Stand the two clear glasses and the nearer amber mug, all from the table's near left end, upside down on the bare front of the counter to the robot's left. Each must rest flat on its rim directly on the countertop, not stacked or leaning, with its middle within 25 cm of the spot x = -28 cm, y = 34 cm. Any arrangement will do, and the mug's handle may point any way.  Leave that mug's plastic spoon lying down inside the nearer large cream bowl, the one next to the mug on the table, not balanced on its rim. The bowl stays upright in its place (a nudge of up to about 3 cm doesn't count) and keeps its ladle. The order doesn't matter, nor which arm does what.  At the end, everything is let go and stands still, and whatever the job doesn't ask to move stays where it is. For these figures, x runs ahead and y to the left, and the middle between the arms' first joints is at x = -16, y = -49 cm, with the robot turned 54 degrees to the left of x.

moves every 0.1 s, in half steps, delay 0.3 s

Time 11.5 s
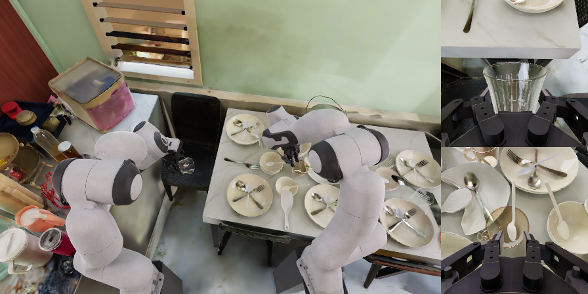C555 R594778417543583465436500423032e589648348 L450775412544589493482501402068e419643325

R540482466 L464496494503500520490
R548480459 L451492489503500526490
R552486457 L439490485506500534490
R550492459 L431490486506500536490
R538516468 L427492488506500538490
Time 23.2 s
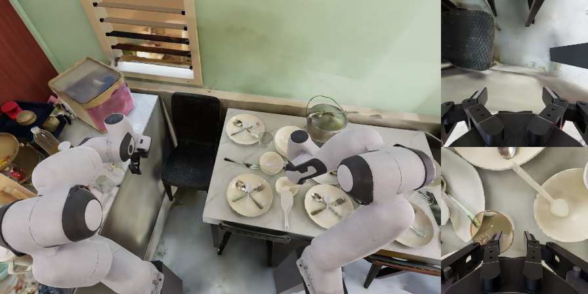C555 R592786410519598510416521450034e599638330 L405754403506600500495501400085e403635298

R502508504 L522496505499500484500
R500504502502500500466 L524496505499500484500
R500502502502500500466 L522496507501500484500
R500504500500500500470 L520496505501500482500
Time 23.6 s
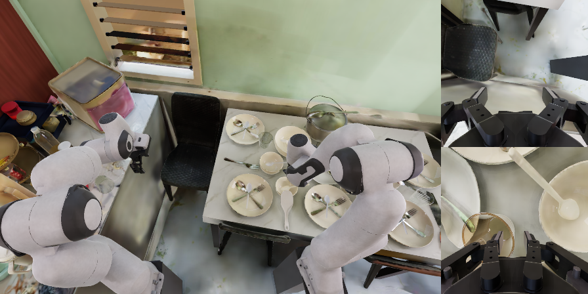C555 R593789411519598510416521450034e598640335 L409753403517599500496501400085e403635298

R500504500500500502479 L522496505499498482500
R498502500500500502488 L522496505499498482500
R498502500500500500493 L525496509499500484500
R500502498500500500493 L522496507499500484500
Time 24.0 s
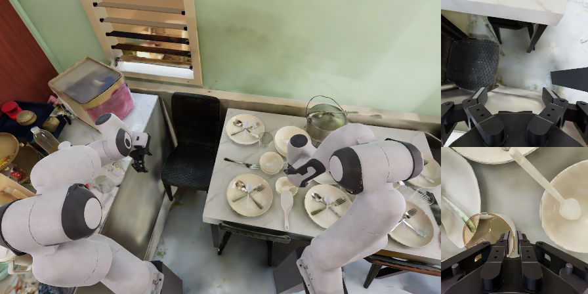C555 R593789411519598511416522450007e598640335 L414751404530595501497502400085e403635299

R500502498500500500493 L522496505499500484500
R496490496 L522494505501500482500
R494480494 L522496505501500482500
R487452487 L520496507499498484500
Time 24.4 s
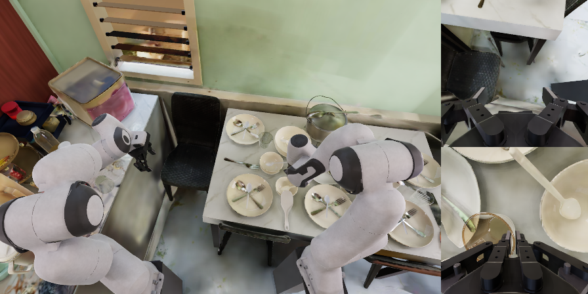C555 R593789411519598511416522450007e598640334 L418751405540592501498502400085e403635300

R483428485 L520496507499498486500
R485438487 L514496505499500490500
R481446487498500502493 L514498503499500488500
R475448489496502504493 L516496505499500488500
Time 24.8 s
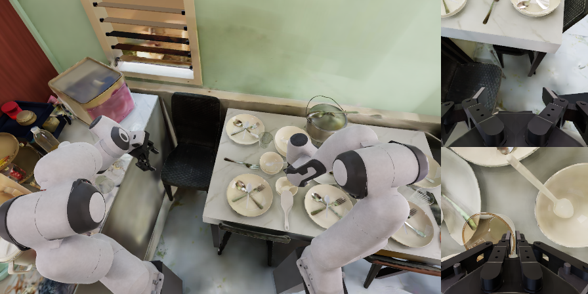C555 R590780409519598511416522450007e599638327 L423749406551586502499503400085e404636302

R473442489496502504493 L514498505501500488500
R462446494495504510493 L516496505501500488500
R450460499493506518493 L520496505499500484500
R436466503489508525493 L522496507499500482500
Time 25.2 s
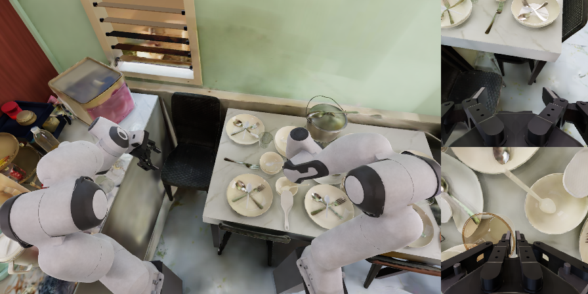C555 R586771407517598509415519450007e602635318 L425749406557582502500503400085e405636304

R432468504487508525493 L523496509501500484500
R432472506487508525493 L522494507501498484500
R430474510487508527493 L524494505499498482500
R430474508487508527493 L522496505499500482500
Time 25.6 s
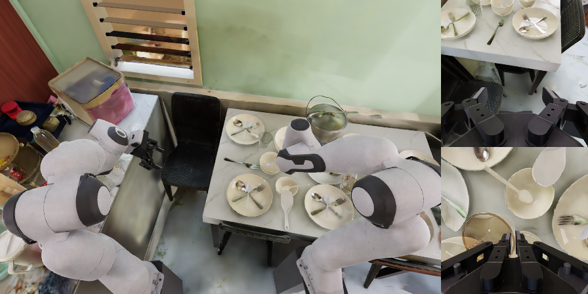C555 R572764407500600501410501456007e602635314 L430748407567574503501503400085e406636306

R432474508487508527493 L520498507501500484500
R432474508489508525493 L521494509501500484500
R428472508489508527493 L522494507501498482500
R430472508489508527493 L520496507501500482500
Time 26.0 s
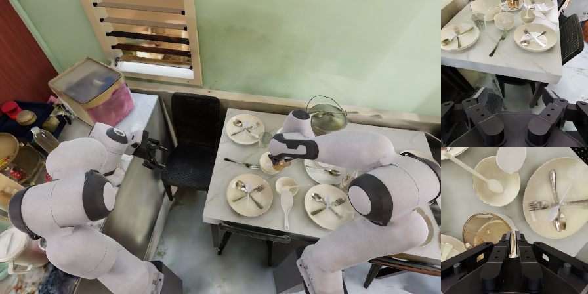C555 R560760408484599494409483462007e600635316 L434747408574567503502503400085e408637309

R430472506487508527493 L522496507501500482500
R430472508487508527493 L522494507499500482500
R428472508487508527493 L520494507501498484500
R430472510489510527493 L520494505501498484500
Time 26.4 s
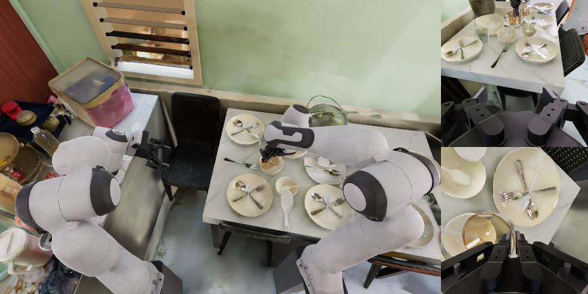C555 R546755409466593488412464470007e598636320 L439746408582557504503503400085e410638312

R432472508489510527493 L522494505501498482500
R430470508489508527493 L522496507499500482500
R428470506489508527493 L523498509499500484500
R428470508489508527493 L523494509501500484500
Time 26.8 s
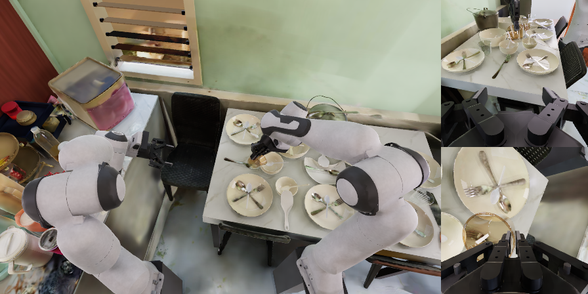C555 R530750411446583483419444482007e595637324 L444744409589545506505503400085e412639317

R428470508489508527493 L522494507501498482500
R430470510490508529493 L520496505501498482500
R430470510490508529493 L522496505501500482500
R430470506489508527493 L522494507501500482500
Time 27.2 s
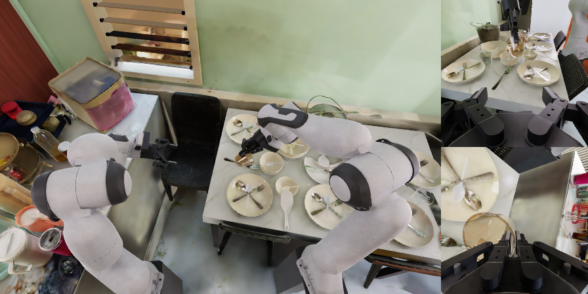C555 R516745412431570481430429493007e592639328 L449743410594534506506502400085e414641321

R430468508489508527493 L522494507501500482500
R430466510491510527493 L520496507501498484500
R430470510489510527493 L522496507501498484500
R430468508489510527493 L522494507501498482500
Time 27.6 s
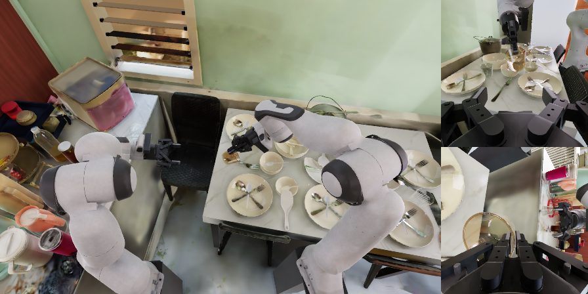C555 R502740414418554481444417503007e588641333 L453742411597522507507502400085e416643325

R432468508491508527493 L520496505499500482500
R458478506497504516493 L512500505499500490500
R466480504497504514493 L510498505502500492500
R466476506495504516493 L510494505501500490500
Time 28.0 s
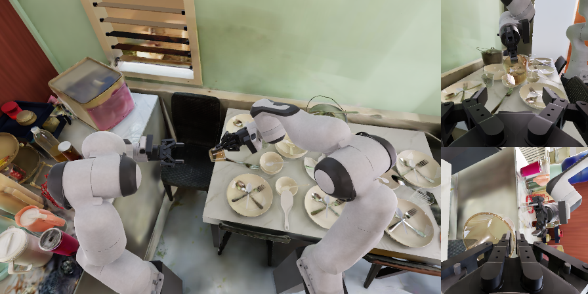C555 R490736415410539483458410513007e585642336 L457741411599512508508501400085e417645328

R462478504495504516493 L512498503499500490500
R470484504497502512493 L508502504500500492500
R478482503497504510493 L508496504502500494500
R482480503498502508493 L506498504500500494500
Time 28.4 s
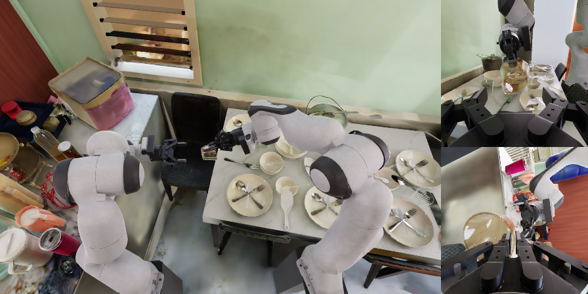C555 R483733416406530484467407517007e583644338 L459740412599507508508501400085e418646331

R482484503498502508493 L506500504
R482484503498502508493 L506500504500500496500
R482486503498502508493 L504498504502500496500
R488488503 L502498504
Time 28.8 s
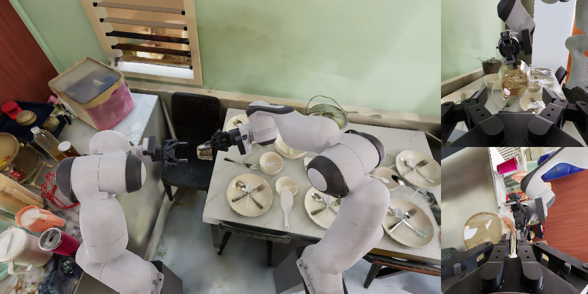C555 R479732416404525486473406521007e582645339 L461740412600503508508500400085e419647333

R490486503 L502500502500500496500
R492488500500500504493
R494488500
R496490500
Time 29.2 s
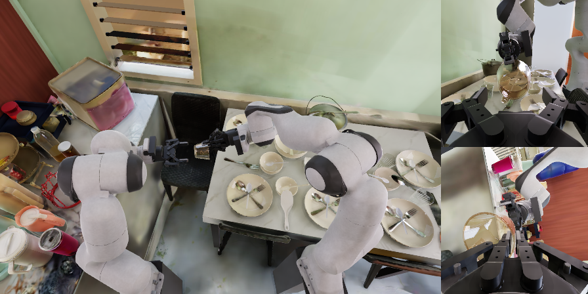C555 R477731416404523487475406522007e581646340 L461739412600501508508501400085e419648333

R498488500
R498488500
R498492500
hold
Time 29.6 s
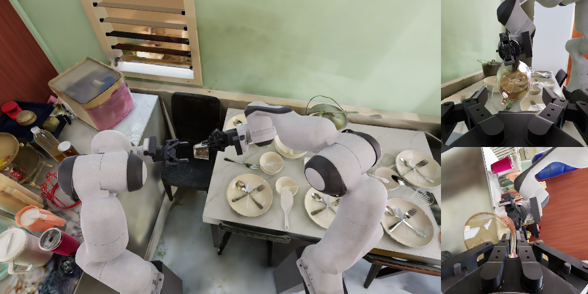C555 R477731416403522487476405522007e581646340 L461739412600501508508501400085e419648334

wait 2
L516500503
L532498504
L542500506
L536498504
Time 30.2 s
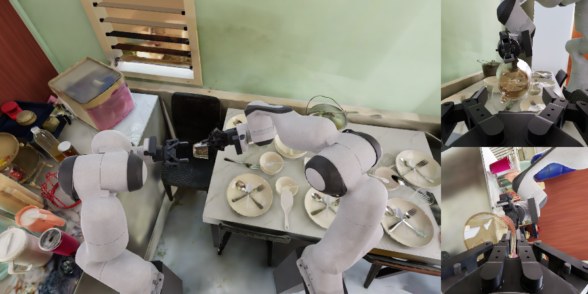C555 R476730416403521487476405521007e581646340 L463739413600500508508501400085e420648334

L524496503
L518496501
L518500501
L512500501
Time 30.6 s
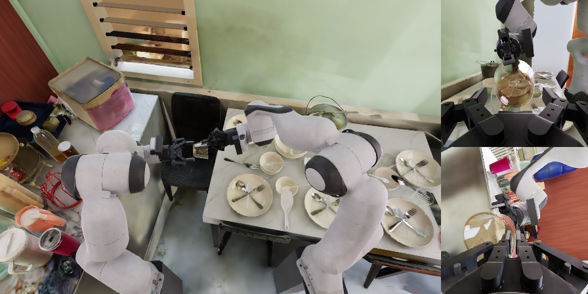C555 R476730416403521487476405521007e581646340 L470739414600500508508501400085e421648333

L510500501
L512498501
L516498501
L514498501
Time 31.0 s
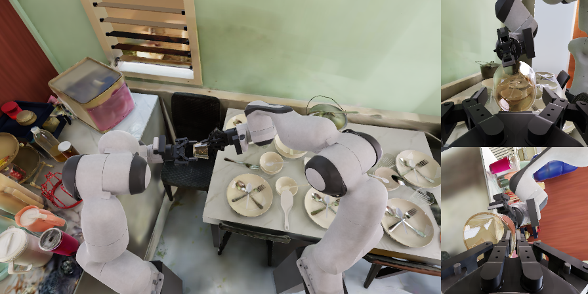C555 R476730416403521487476405521007e581646340 L472739414600500508508501400085e422648333

L506498500
hold
L502500500500498500460
L502500500500498500460
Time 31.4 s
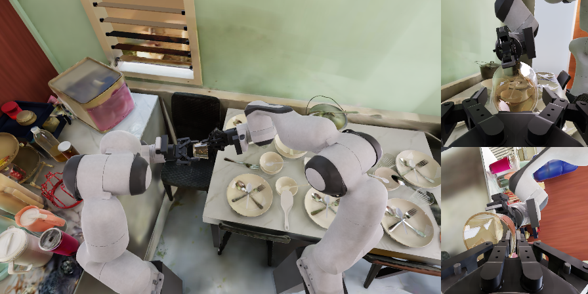C555 R476730416403521487476405521007e581646340 L474739414600500508508501400085e423648333

L502500498500500500460
L500498498500500502460
L500498500500500500460
L500500498500500500460
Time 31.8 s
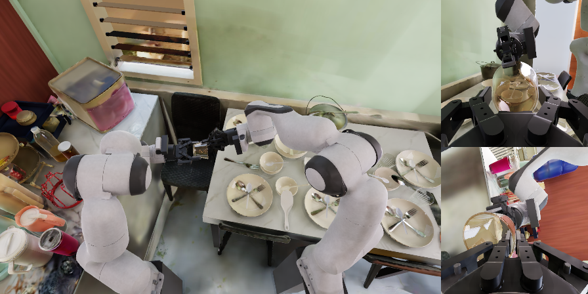C555 R477730417403521487476405521007e581646340 L474739414600500508508501400069e422648332

L502500500500500500460
hold
R500502500500500500527
R500500500500500500527
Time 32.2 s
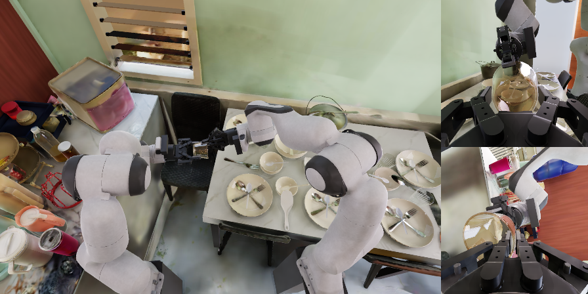C555 R476730416403521486477405521007e581646340 L474739414600501509509501400069e422648332

R504500502500500500525 L498500500
R506500502500500500517 L492500502
R520498503500500500509 L478500499
R532494502 L466500496
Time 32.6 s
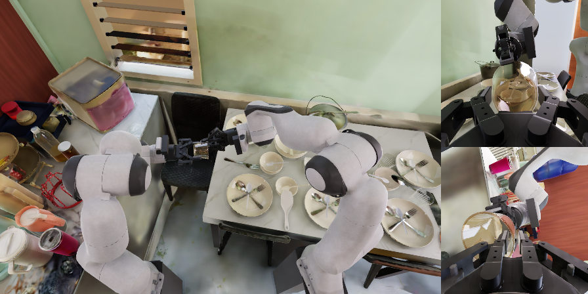C555 R477730417403521487477405522029e582645340 L474739414600501508508501400069e422648332

R546496505502498496500 L446504499498502504490
R551498509504496492500 L436506503499502510490
R545510512503494486500 L435510514499502516490
R541516514505494482500 L435514520497500522490
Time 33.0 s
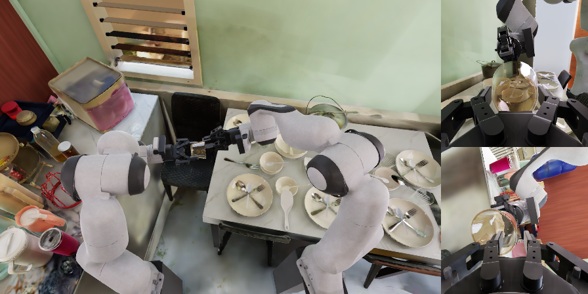C555 R482729418403522487476405521034e583645340 L468739414600502509509501400069e421647332

R535522518507494480500 L435518522497500526490
R531520520507494480500 L435516522497500526490
R533522518507492478500 L435516522497502526490
R533524520507492478500 L435518522497502526490
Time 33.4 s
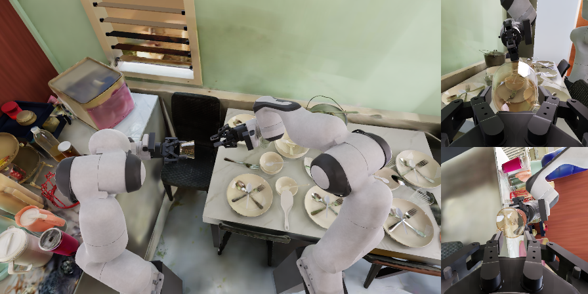C555 R490732421407534485464408516034e585644339 L455743418598517509509501400069e418647332

R533524520507494478500 L435518522497500526490
R533524520507494478500 L435520524497500526490
R533524518507494478500 L435518522495500526490
R531524520507492478500 L435518524495502526490
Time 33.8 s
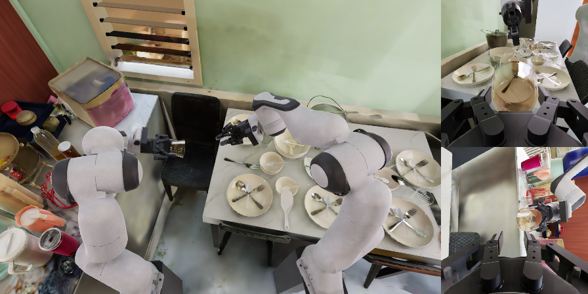C555 R497737425414548483450414509034e585644340 L441746422593535508508501400069e416647332

R533526520507494478500 L433518524497502526490
R533524520507494478500 L433520524497500526490
R533524520507494478500 L433520524497500526490
R533524520507494478500 L435518522497500526490
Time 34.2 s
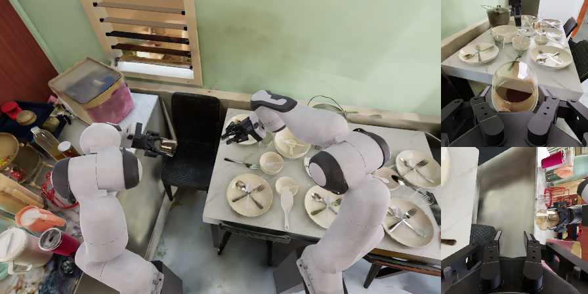C555 R504742430425564483435424501034e585645341 L426751428584554507508501400069e416648334

R533526522507494478500 L433518524495500526490
R535524520507494478500 L431518524495500526490
R535522520507494478500 L433520524497500526490
R535522520507494478500 L433520524497500526490
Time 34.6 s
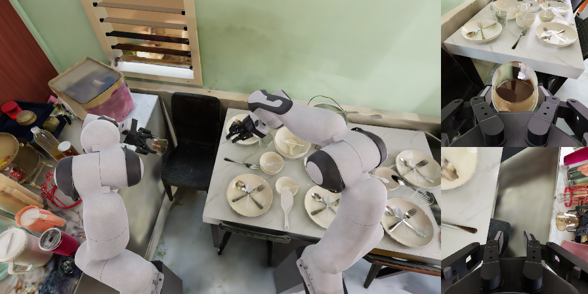C555 R511747434436575484424435494034e584646343 L413754433572569506508501400069e416651337

R533524520507494478500 L433518522497500526490
R533524520507494478500 L431516524495500526490
R535524520507494478500 L431518524497500526490
R535524520507494478500 L431518524498500528490
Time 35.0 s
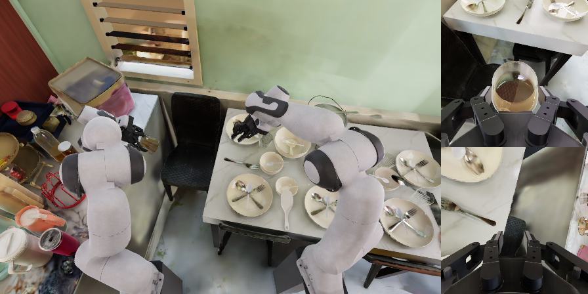C555 R517751438448584486417446488034e582647344 L401758437559580505508501400069e417653341

R535524522507494478500 L431518524498500528490
R535524522507494478500 L431518524495500526490
R535522522507494478500 L433518524495500526490
R535522520507494478500 L431520524497500526490
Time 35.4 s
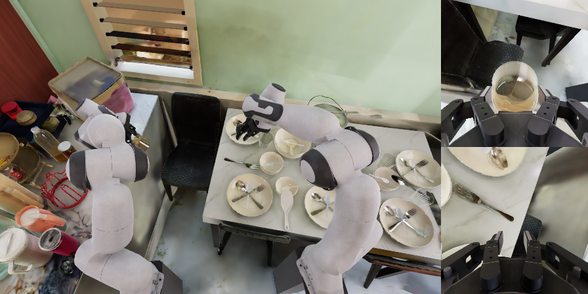C555 R524756442461592489410460482034e580649346 L387762442542590504508501400069e417658346

R535522520507494476500 L431516524497500526490
R535524522507494476500 L431516522497500526490
R535522522507496478500 L429516524498500528490
R537522522507496478500 L431516524498500528490
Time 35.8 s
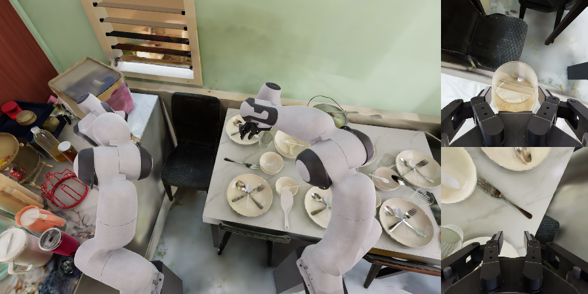C555 R531761447477597492406475476034e578651347 L374765447525597502507500400069e418663351

R537522522509494477500 L439522519497500524490
R535522522509494477500 L443526517497498520490
R535522522507494478500 L461536512499498514490
R535520520507496478500 L476536507498500508490
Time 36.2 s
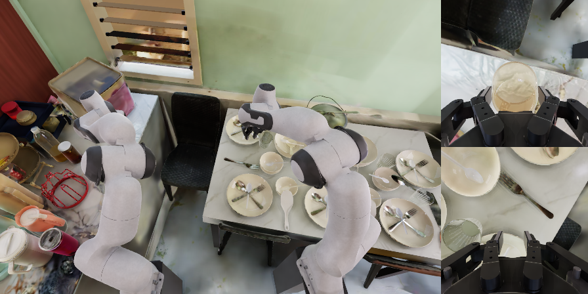C555 R538765451492600497405492471034e575654349 L361769452506600501507500400069e419669355

R523512515505498486500 L490526503
R519510509503498488500 L492518502
R523508509503496488500 L492516502
R523510513503498488500 L496520502
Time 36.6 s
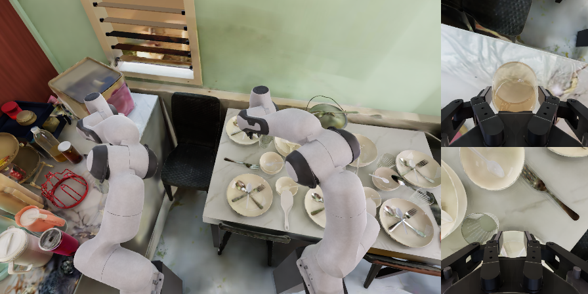C555 R543769455505600502405506468034e572656351 L356776453500600499507499400069e418675359

R515510509503498490500 L496520502
R514508507503498490500 L496512502
R516506507503498490500 L494508500
R516506507502498492500 L494510500
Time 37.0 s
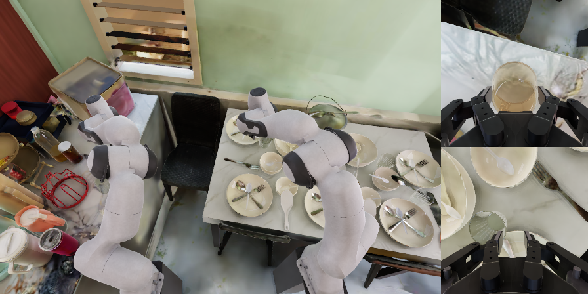C555 R546771457512599504407513466034e570657351 L356780453500600499507499400069e418676360

R514506507502500494500 L494510500
R510504505 L496512500
R506502504502500496500 L496514500
R506500502 L496514500
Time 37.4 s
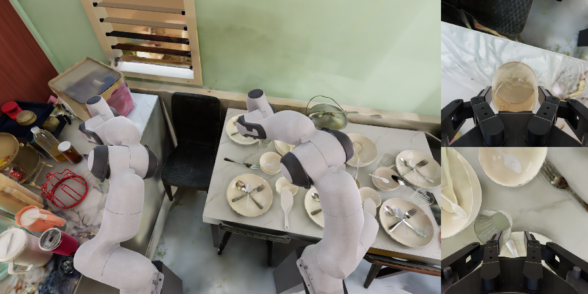C555 R549773458517598506408518465034e569659352 L356780454500600500507500400069e418677360

R504500500 L496514498
R504500500 L496514498
R506500500 L496514498
R504500500 L496514498
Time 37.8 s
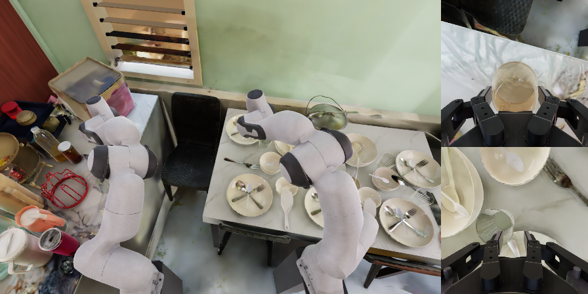C555 R549773459517598507408519465034e569659352 L355780454500600500507500400069e418677360

L496514498
L496514498
L496514498
L496512498
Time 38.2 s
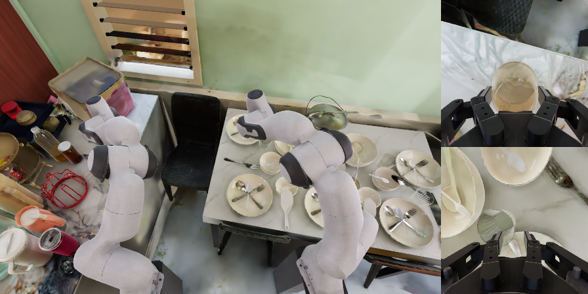C555 R550773459518598507408519465034e569659352 L355780454500600500507500400069e418677360

L496514498
L496514498
L496514498
L496514498
R502516502 L496512498500500502516
R504532502 L496512498500500502516
R508554506 L496510498500500500516
R508562506 L496500500500500500510
R508550504 L496470502
R504534502 L500458500
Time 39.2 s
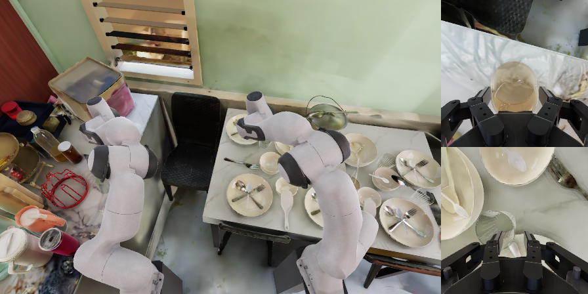C555 R551780459519598507408520465034e567662354 L355783453499600500507500400084e418677360

R500512502 L506442494498500498500
R498504500 L510434493500500496500
R498502500500500502466 L519438487499500490500
R498502500500500502466 L529450482499498486500
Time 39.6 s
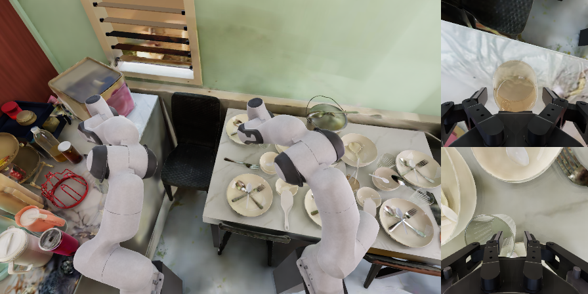C555 R552787459519598507408520465034e566665356 L355776454500600500507500400085e417674359

R500500502500500500470 L539470478501500482500
R500500502500500500479 L547480479503500480500
R500500500500498500487 L549484475503500478500
R500502500500500500495 L547484475501500478500
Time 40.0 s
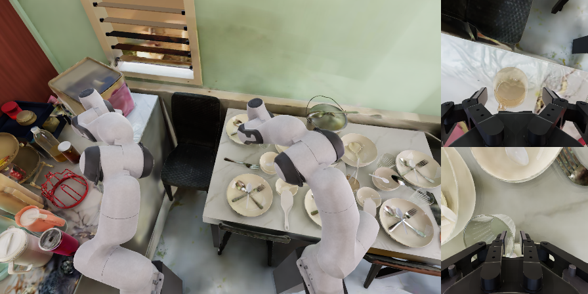C555 R552787459519598507408520465013e566665356 L361766451509600500507500400085e416668354

R500502500500500500495 L547480479503500478500
R500502500500500500495 L545482478503500478500
R498490500 L545482478503500478500
R496476500 L547482477503500478500
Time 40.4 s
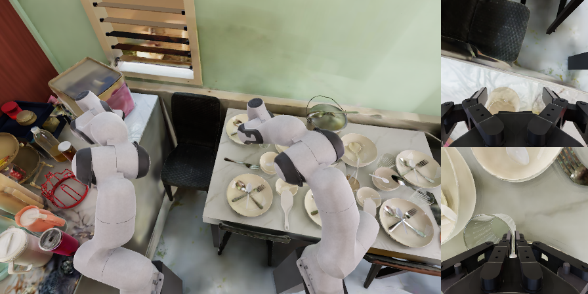C555 R552787460519598507408520465005e566665356 L372764447525597501508500400085e415662350

R490448501 L545482482503500480500
R488426499 L543484480501500482500
R492438498 L527488484501500486500
R488446495500500502495 L527488486501500486500
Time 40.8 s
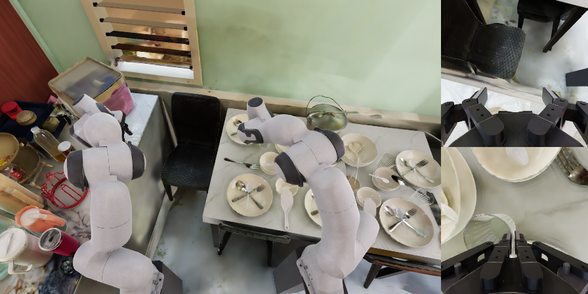C555 R551783460518598507408519465005e567663355 L381761443539592503508500400085e413658346

R480444493500500506495 L533486484503500484500
R479442491498500508495 L531486484501500486500
R469450480497500514495 L533484482503500484500
R461466476497500522495 L539482482503500480500
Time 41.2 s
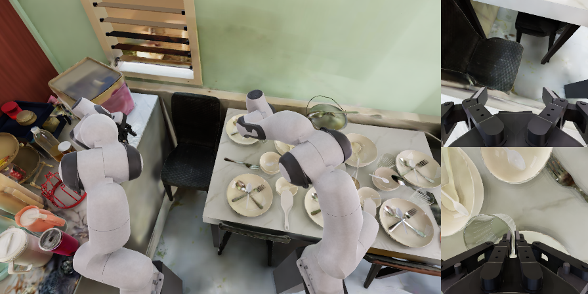C555 R548771459516598507408518465005e570658352 L388760440549587504508500400085e412655343

R446470465498500530495 L549480477503500476500
R446468461498500534495 L545482478503500478500
R446474461498500534495 L547482477503500478500
R444476463498500534495 L547482477503500478500
